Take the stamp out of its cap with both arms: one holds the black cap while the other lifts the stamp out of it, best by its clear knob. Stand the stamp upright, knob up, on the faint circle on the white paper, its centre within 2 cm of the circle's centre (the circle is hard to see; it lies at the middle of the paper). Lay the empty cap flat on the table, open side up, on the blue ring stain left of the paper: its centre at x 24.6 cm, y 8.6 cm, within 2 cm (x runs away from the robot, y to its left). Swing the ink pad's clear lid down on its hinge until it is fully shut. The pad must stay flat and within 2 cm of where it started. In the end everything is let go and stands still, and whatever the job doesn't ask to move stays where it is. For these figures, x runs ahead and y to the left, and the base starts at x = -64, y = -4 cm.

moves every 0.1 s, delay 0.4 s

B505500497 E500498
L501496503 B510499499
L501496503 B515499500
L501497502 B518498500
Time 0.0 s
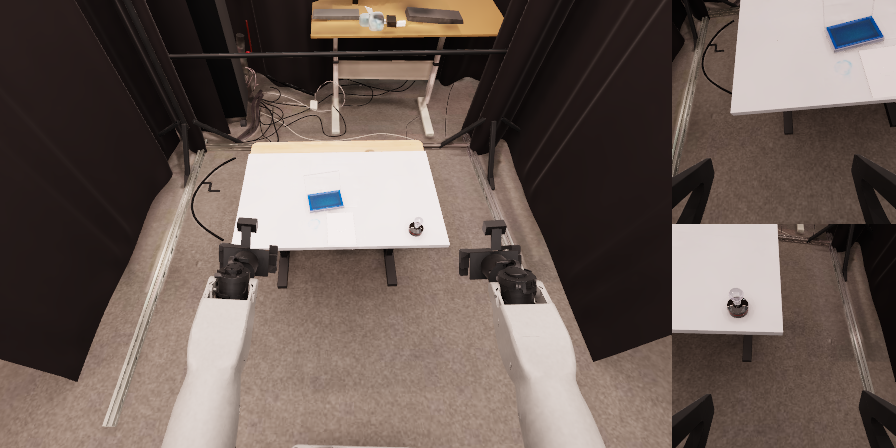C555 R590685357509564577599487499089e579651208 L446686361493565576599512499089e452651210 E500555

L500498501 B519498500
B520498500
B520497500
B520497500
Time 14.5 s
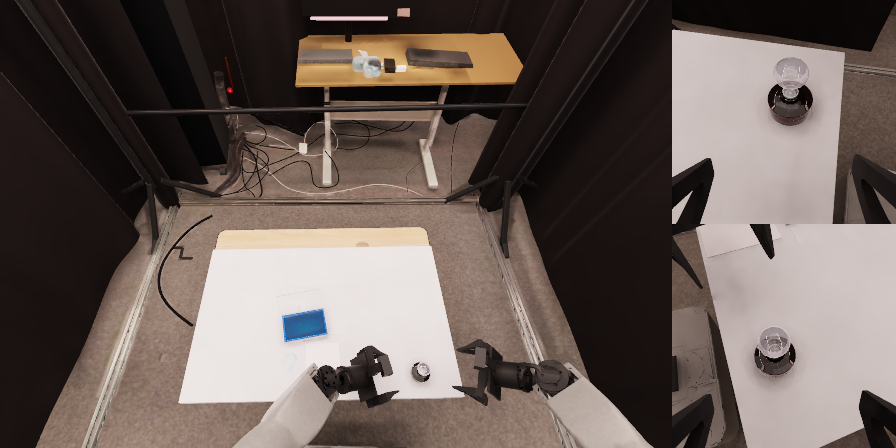C555 R576728294427565523531500595089e624634190 L538739293582555519522500403089e444649206 E500555

R495503501500498500500 L507505502500502499500
R495503501500498500500 L507505503500503499500
R495503501500498501500 L507504502
R497501502 L504501503
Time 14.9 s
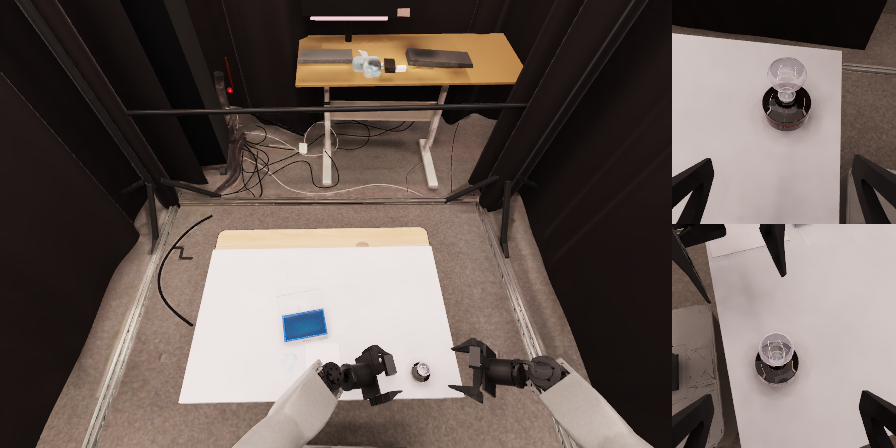C555 R574729295426564521526500596089e623635193 L540742293582555515518500402089e447650210 E500555

R499501501 L502499502
hold
hold
hold
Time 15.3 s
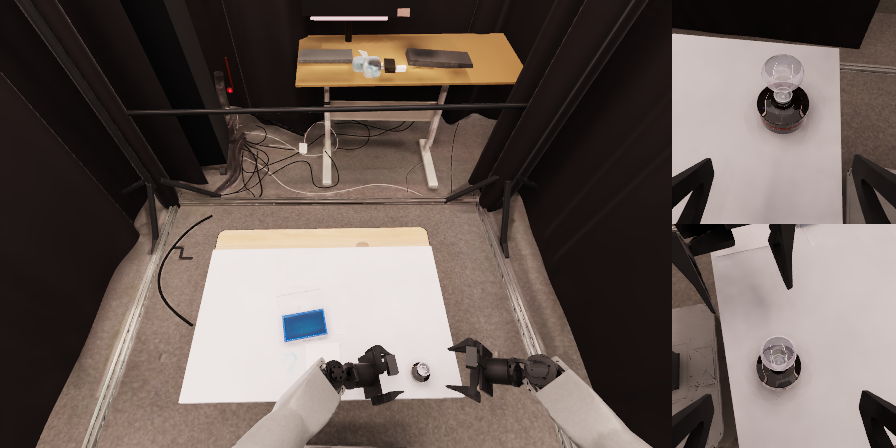C555 R573731295426564519524500597089e622636195 L542744294583554513516499401089e450650213 E500555

R493505501500499500471 L506505501501500500490
R488510501500499500471 L512510501501500500490
R481517502500500500484 L519515502500500500494
R478519502 L523515504
R484514502 L517510506
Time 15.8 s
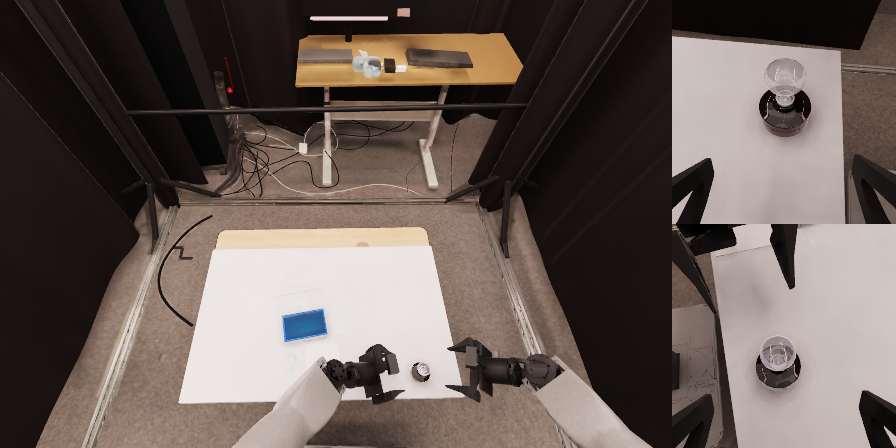C555 R573731296425564519524500597083e622636195 L542744294583554513515500401087e451650214 E500555

R487510503 L514507506
R490510503 L511508504
R491511504 L509511504
R491509502 L510508502
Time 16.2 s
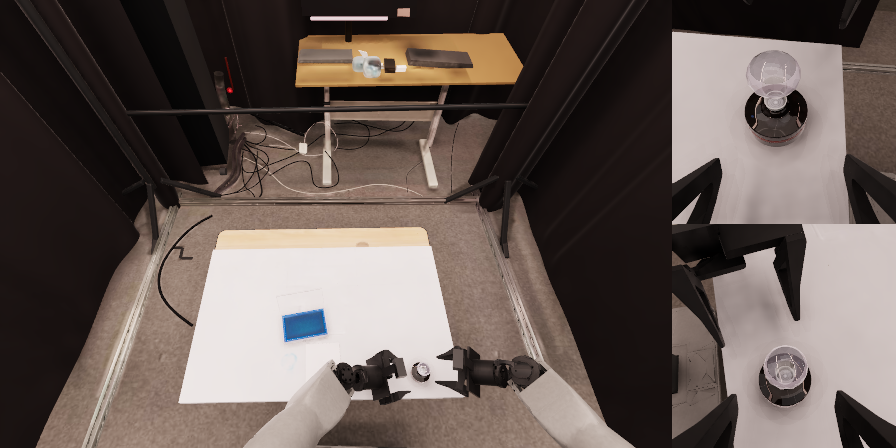C555 R566737295425564517523501597059e617639198 L549751293583554512515499401079e457650218 E500555

R494506502 L509504502
R493504502 L507502503
R494505501 L505504503
R495506501 L505505502
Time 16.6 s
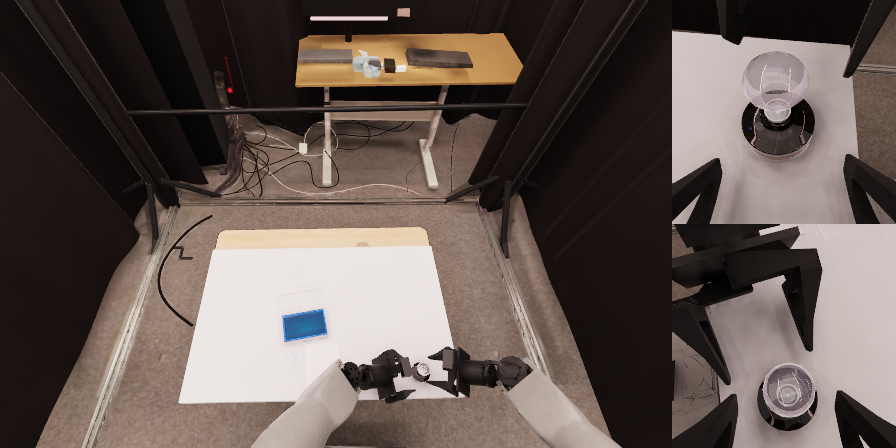C555 R562741296425564518523501597059e613641200 L552754294583554512515500401079e463650222 E500555

R494506501 L506504502
R494505501 L507503502
R496503502 L504502502
R498501501 L502501503
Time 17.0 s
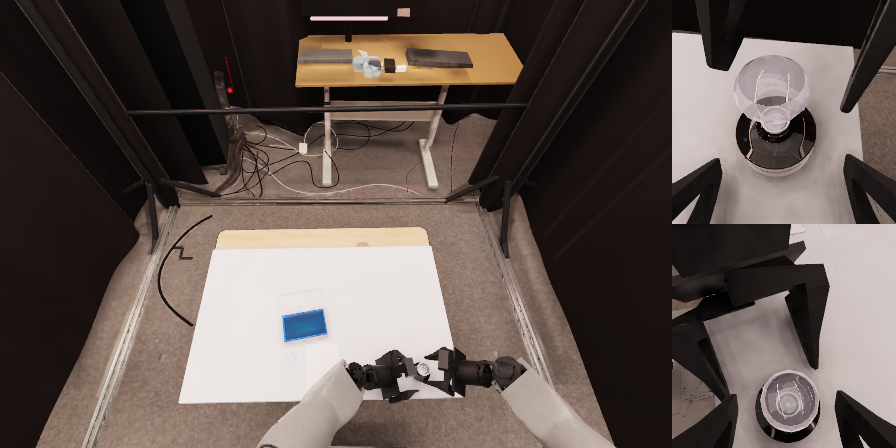C555 R560743296425564518523501597059e611642201 L555756294583554512515500401079e466650224 E500555

hold
hold
hold
hold
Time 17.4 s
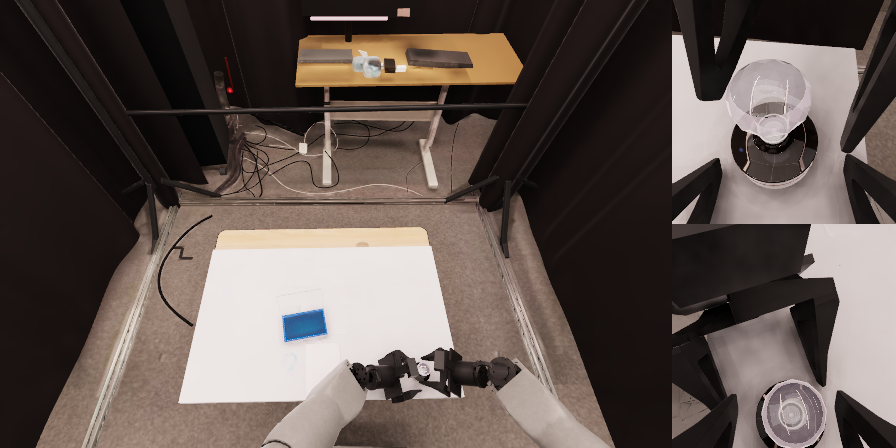C555 R558745297425564517523501597059e610643202 L557757295584553512515500401079e469649226 E500555

R500500501500500500460
R500500500500500500460
R500500501500500500460
R500500500500500500468
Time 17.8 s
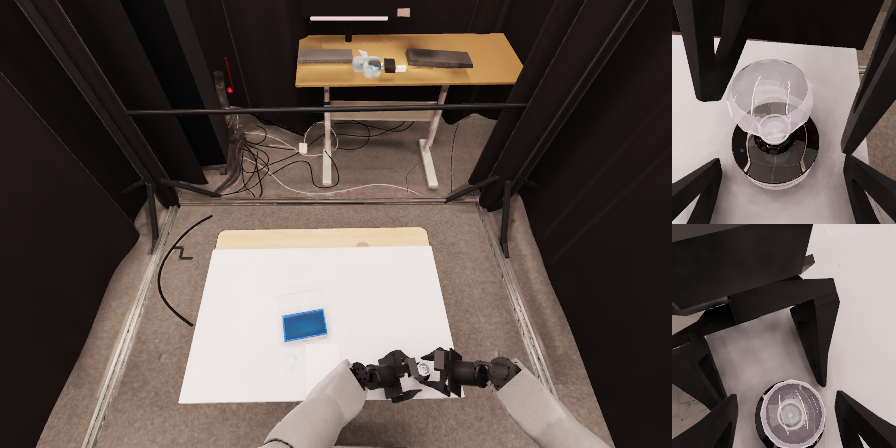C555 R558745297425564518523501597059e610643202 L557757295584553512515500401079e469649226 E500555

R500500500500500500468
R500500500500500500468
R500497500
R500493500
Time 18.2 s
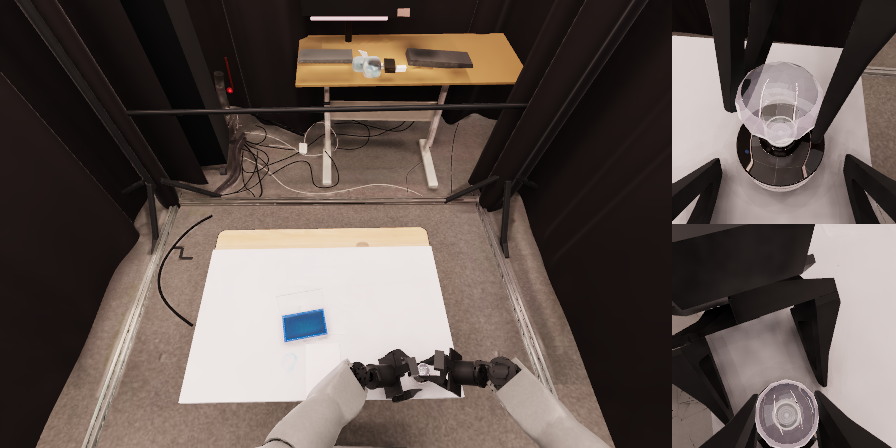C555 R559745297425564518523500597033e610643202 L557757295584553513515500401079e469649226 E500555

R500495500
R500498498
R502501498
R502501498
R502501498
R502501498
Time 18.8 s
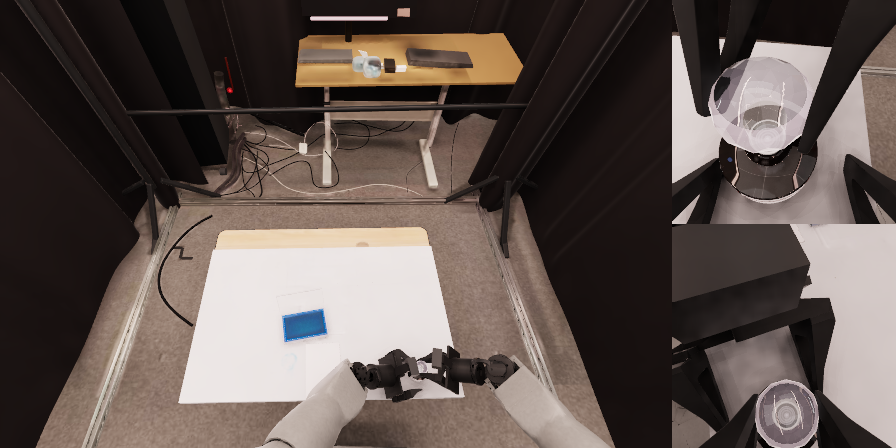C555 R557743298425563518523499597033e610643202 L557757295584553513515500401079e469649226 E500555

R501501499
hold
hold
hold
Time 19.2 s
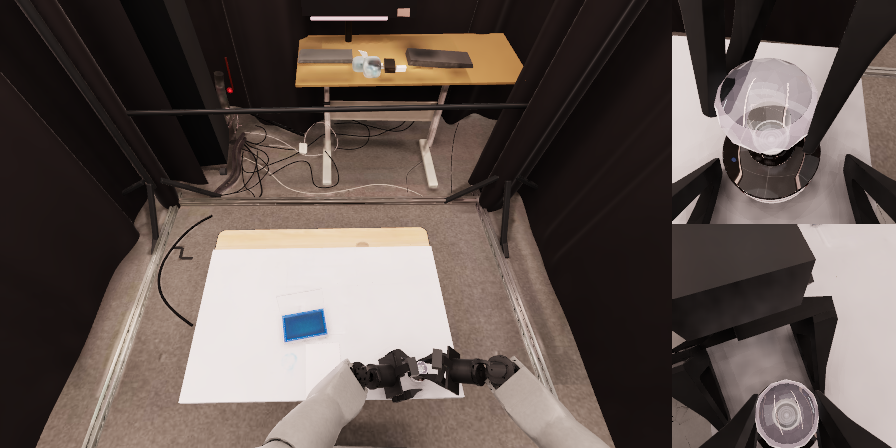C555 R557743297425563518523499597033e610643202 L557757295584553513515500401079e469649226 E500555

L496500499
L494500498
L494500498
L495500500
L497501499
L498501498
L498501498
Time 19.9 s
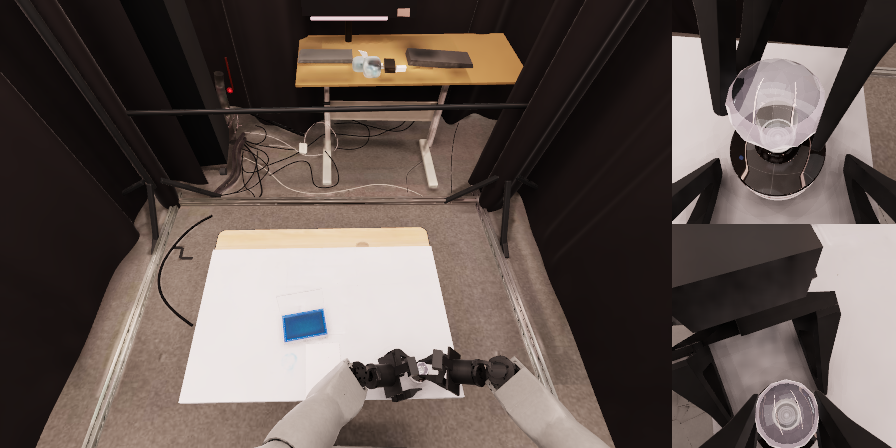C555 R557743297425564518523500597033e610643202 L557756296584553513515501401079e469649226 E500555

L499501498
hold
hold
hold
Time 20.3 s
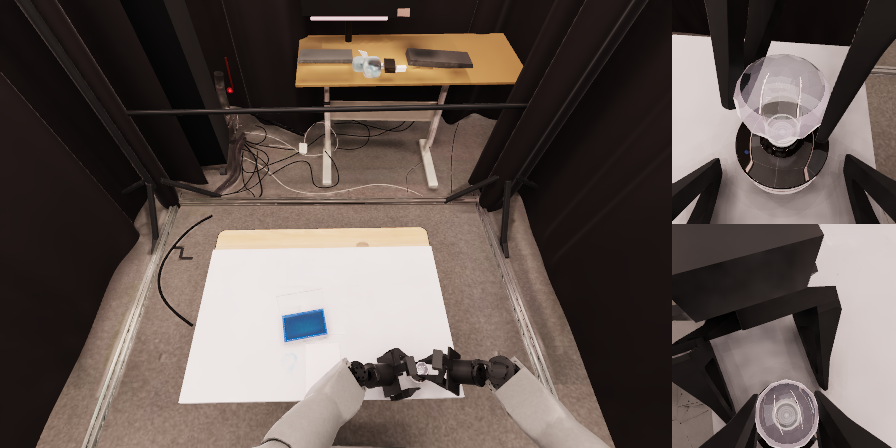C555 R557743297425564518523500597033e610643202 L556756296584553513515501401079e468649226 E500555

L499500500500500500468
L500500500500500500468
L500500500500500500481
hold
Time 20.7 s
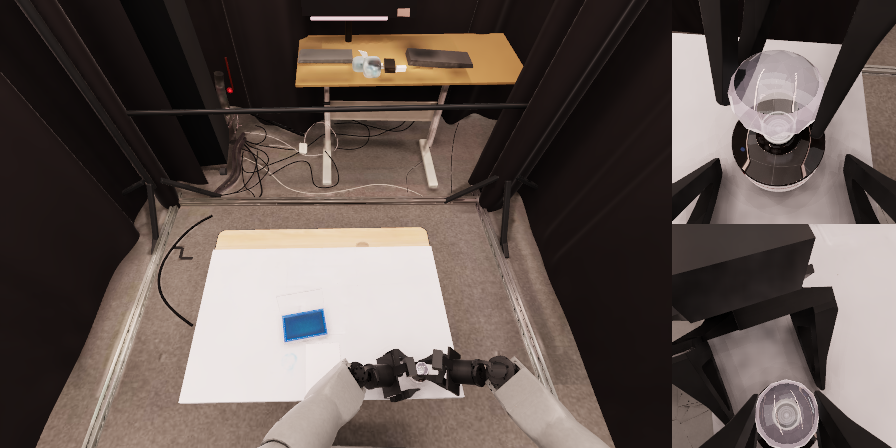C555 R557743297425564518523500597033e610643202 L556757295583554513515501401079e468649226 E500555

hold
hold
R500497499
R500495500
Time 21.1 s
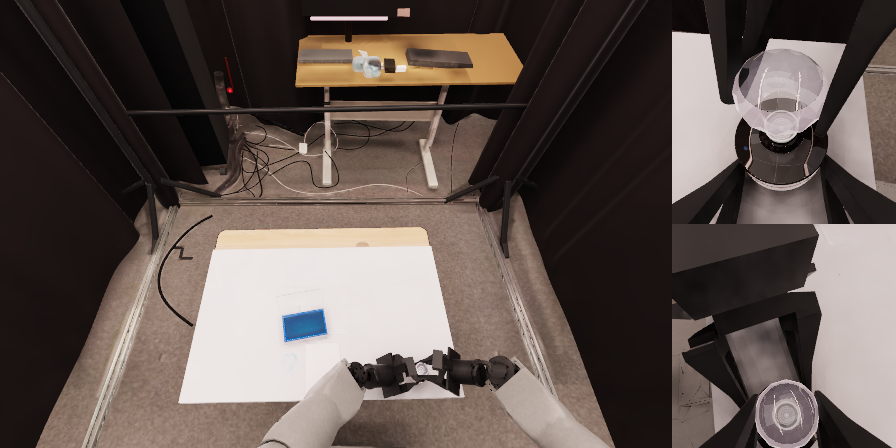C555 R557743297425564517523500597033e610643202 L555757295583554513515501401049e468650226 E500555

R501492499
R501490500
R501490500
R503492500
R504494500
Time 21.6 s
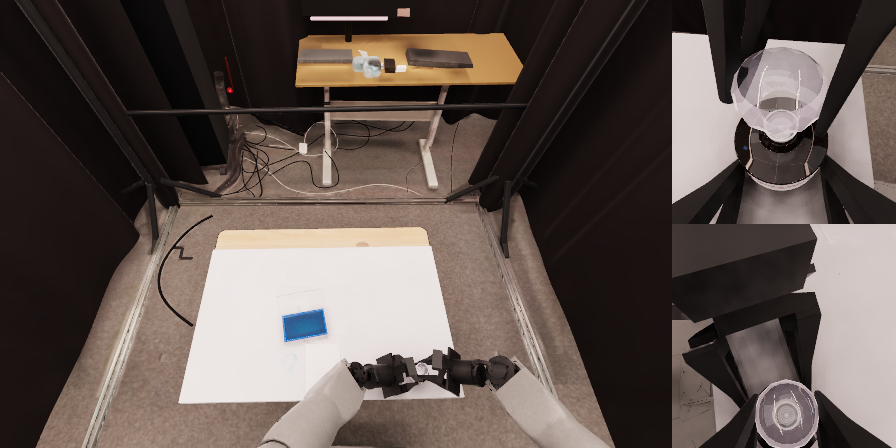C555 R557743297425564518523500597033e610643201 L556756295584553513514500401049e468650226 E500555

R505494500
R505493500
R504494500
R502497500
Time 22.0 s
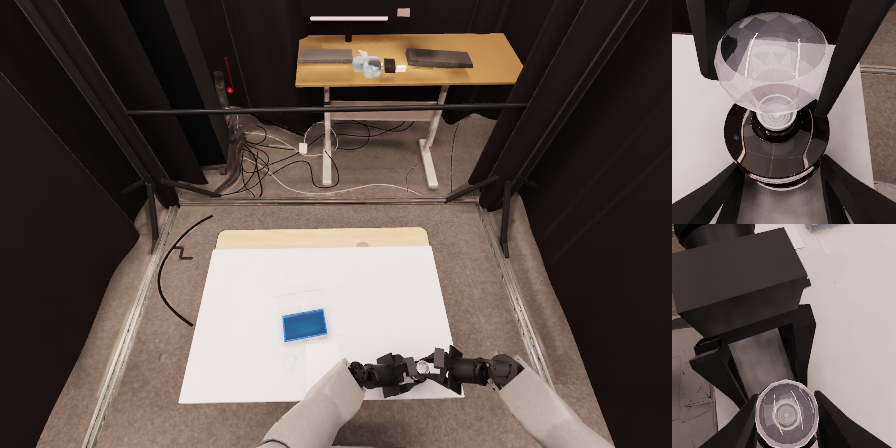C555 R557739297425564518523500597033e612642200 L556756295584553512514500401049e468650226 E500555

hold
hold
hold
R496489500500503500490 L488492502500497500500
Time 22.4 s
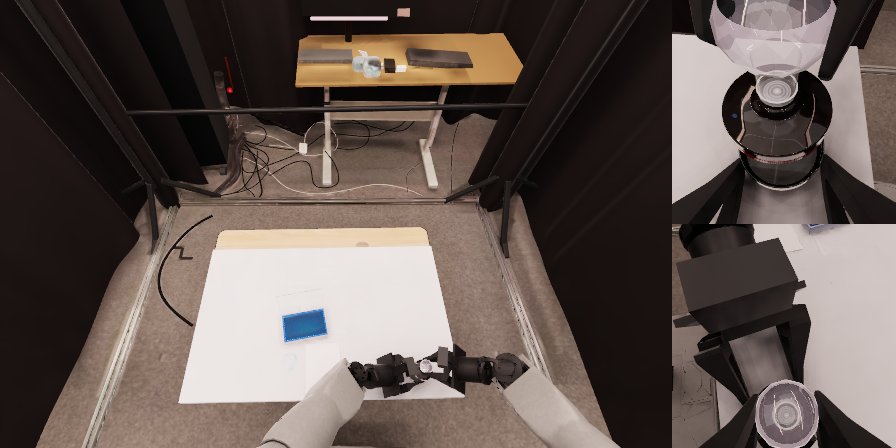C555 R559737297425564518523499597033e613641199 L556756295584553512514500401049e467650225 E500555

R492480501500506500490 L477484503500494500500
R482481500500505501490 L465482502500493500500
R474490498500504500490 L459489498499493501500
R470493501500504500490 L459490498500493501500
R475494501500503501490 L473493498500495500500
R473497500500502501490 L474493499500496500500
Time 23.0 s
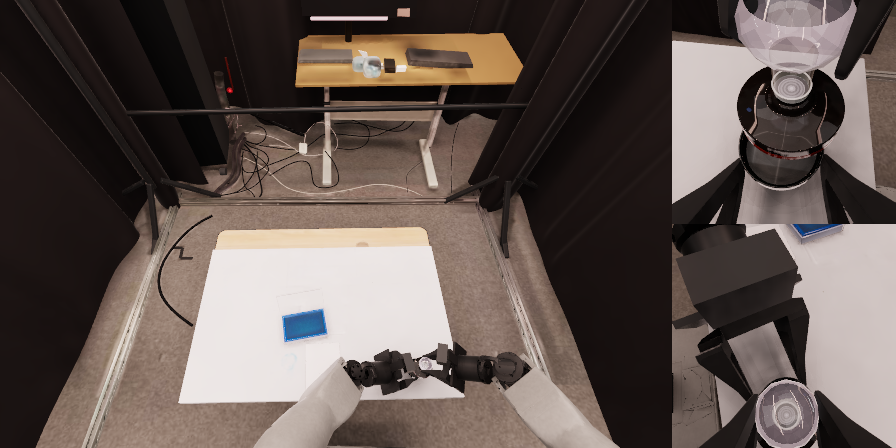C555 R557732298426564521527500596033e614641196 L552751298583553517520501402049e462650220 E500555

R473499501500503500490 L470492503500494500500
R468498501 L464490504501494500500
R476498501500502501490 L470496503500495500500
R474498501500502501490 L470500499500496501500
